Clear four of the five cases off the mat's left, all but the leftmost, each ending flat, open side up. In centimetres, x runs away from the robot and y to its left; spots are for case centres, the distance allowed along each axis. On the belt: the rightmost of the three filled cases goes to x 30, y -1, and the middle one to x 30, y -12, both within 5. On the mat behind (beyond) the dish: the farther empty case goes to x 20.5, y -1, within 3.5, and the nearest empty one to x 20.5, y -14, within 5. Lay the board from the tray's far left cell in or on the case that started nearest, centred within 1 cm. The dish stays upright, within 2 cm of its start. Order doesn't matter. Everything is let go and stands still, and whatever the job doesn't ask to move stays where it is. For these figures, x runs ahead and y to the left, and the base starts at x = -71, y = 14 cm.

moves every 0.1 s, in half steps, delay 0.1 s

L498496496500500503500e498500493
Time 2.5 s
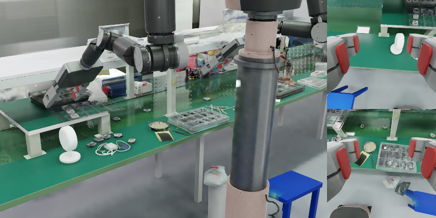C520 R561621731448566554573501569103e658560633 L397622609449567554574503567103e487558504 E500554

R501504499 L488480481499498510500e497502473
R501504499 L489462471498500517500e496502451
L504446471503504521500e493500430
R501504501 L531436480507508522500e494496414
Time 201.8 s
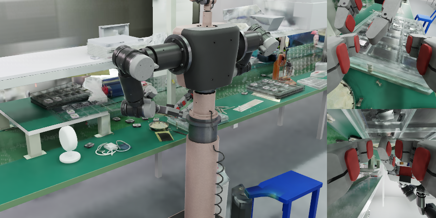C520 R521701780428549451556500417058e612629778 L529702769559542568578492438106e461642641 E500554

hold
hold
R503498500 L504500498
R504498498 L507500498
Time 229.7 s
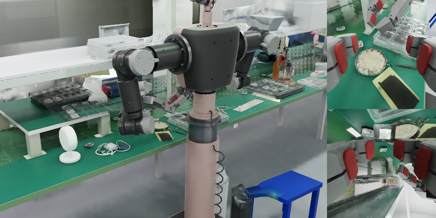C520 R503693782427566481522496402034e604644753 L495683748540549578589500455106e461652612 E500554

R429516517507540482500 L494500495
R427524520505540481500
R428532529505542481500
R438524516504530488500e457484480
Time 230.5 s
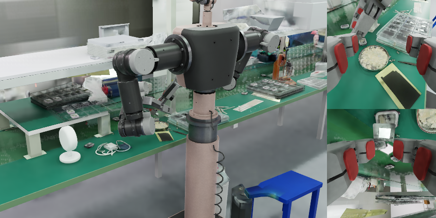C520 R482702789440579514480501402034e586643739 L495684747539549578589500455106e461653610 E500554

hold
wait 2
R503508497
R505516494
R506518492
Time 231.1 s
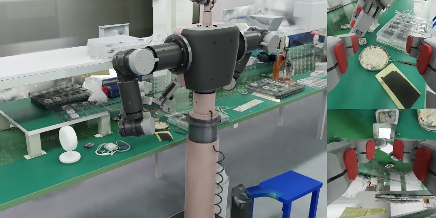C520 R481702789440579513480501402034e587643739 L495684747539549578589500455106e461653610 E500554

R508520491e532514521
R505518494e536514529
R507518498
R501512498
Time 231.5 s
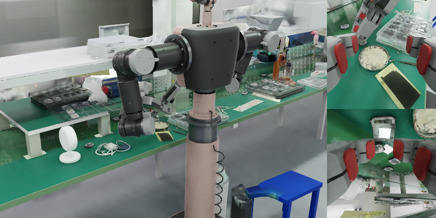C520 R482706788440578514480501402034e592645741 L495684747539549578589500455106e461653610 E500554

R498510499
R497504500500502500524e512502517
R500500500500502500524e515502523
R502500501500498500506
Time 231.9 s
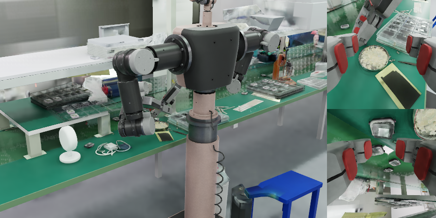C520 R483708787440579514479501402057e593646743 L495684747539549578589500455106e461653610 E500554

hold
hold
R500500500500500500505
hold
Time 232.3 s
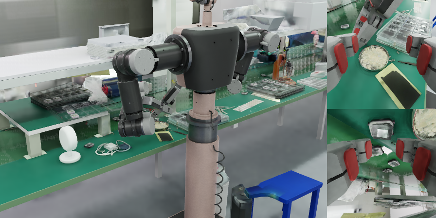C520 R482708787440579513480501402056e594646744 L495684747539549578589500455106e461653610 E500554

hold
hold
hold
hold
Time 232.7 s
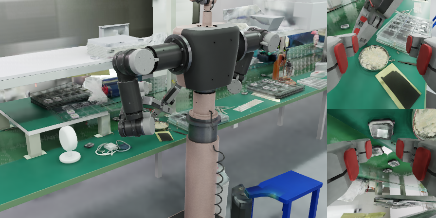C520 R482708787440579513480501402055e594646744 L495684747539549578589500455106e461653610 E500554

hold
hold
hold
hold
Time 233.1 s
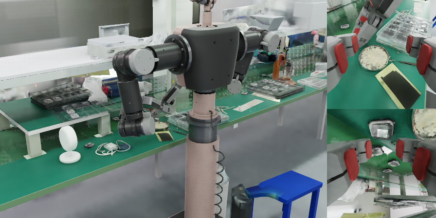C520 R482708787440579513480501402054e594646744 L495684747539549578589500455106e461653610 E500554

hold
R500500500500500500505
hold
hold
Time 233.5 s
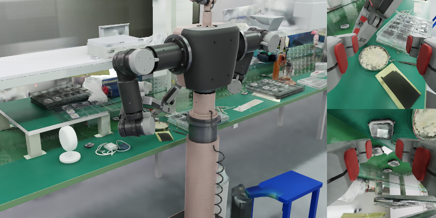C520 R482708787440579513480501402050e594646744 L495684747539549578589500455106e461653610 E500554

hold
hold
hold
hold
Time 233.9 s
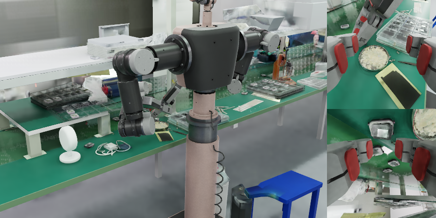C520 R482708787440579513480501402050e594646744 L495684747539549578589500455106e461653610 E500554

R500500500500500500505
hold
hold
hold
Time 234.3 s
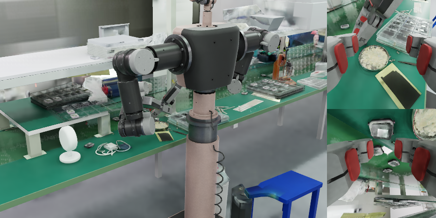C520 R482708787440579513480501402054e594646744 L495684747539549578589500455106e461653610 E500554

hold
hold
hold
R500500500500500500506
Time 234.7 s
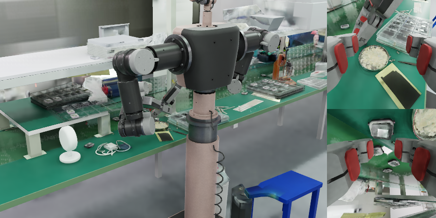C520 R482708787440579513480501402056e594646744 L495684747539549578589500455106e461653610 E500554

hold
hold
hold
hold
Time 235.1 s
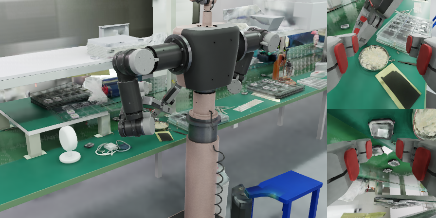C520 R482708787440579513480501402056e594646744 L495684747539549578589500455106e461653610 E500554

hold
hold
R500498500500500500505
hold
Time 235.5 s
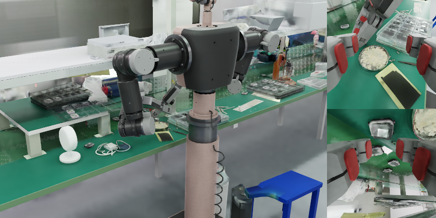C520 R482708787440579513480501402054e594646744 L495684747539549578589500455106e461653610 E500554

hold
R500500500500500500505
hold
hold
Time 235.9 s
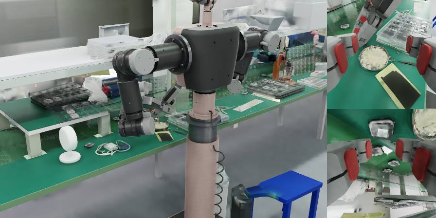C520 R482708787440579513480501402051e594646744 L495684747539549578589500455106e461653610 E500554

hold
R500500500500500500505
hold
hold
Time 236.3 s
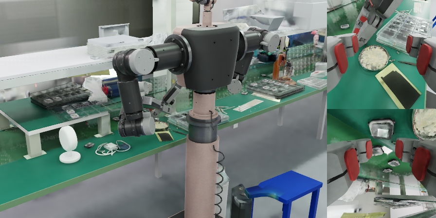C520 R482708787440579513480501402051e594646744 L495684747539549578589500455106e461653610 E500554

R500500500500500500505
hold
hold
hold
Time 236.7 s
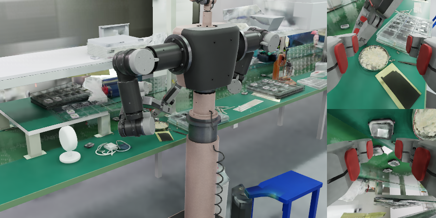C520 R482708787440579513480501402053e594646744 L495684747539549578589500455106e461653610 E500554

hold
hold
hold
R500500500500500500505
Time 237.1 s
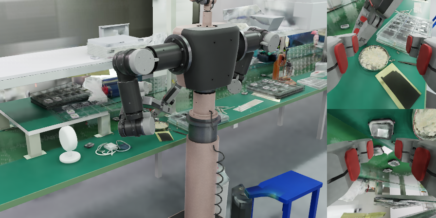C520 R482708787440579513480501402056e594646744 L495684747539549578589500455106e461653610 E500554

hold
hold
hold
hold
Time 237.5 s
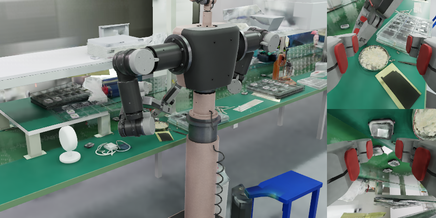C520 R482708787440579513480501402057e594646744 L495684747539549578589500455106e461653610 E500554

hold
hold
R500500500500500500505
hold
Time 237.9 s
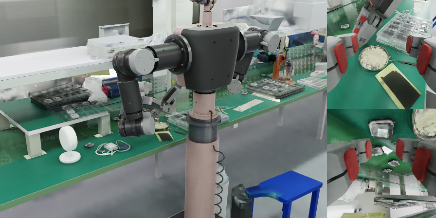C520 R482708787440579513480501402055e594646744 L495684747539549578589500455106e461653610 E500554

hold
hold
hold
hold
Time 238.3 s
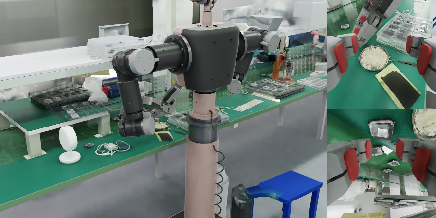C520 R482708787440579513480501402053e594646744 L495684747539549578589500455106e461653610 E500554

hold
R500500500500500500506
hold
hold
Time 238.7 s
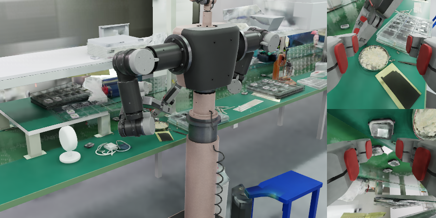C520 R482708787440579513480501402051e594646744 L495684747539549578589500455106e461653610 E500554

hold
hold
hold
hold
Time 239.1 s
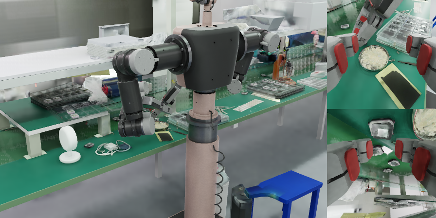C520 R482708787440579513480501402050e594646744 L495684747539549578589500455106e461653610 E500554

R500498500500500500505
hold
hold
hold
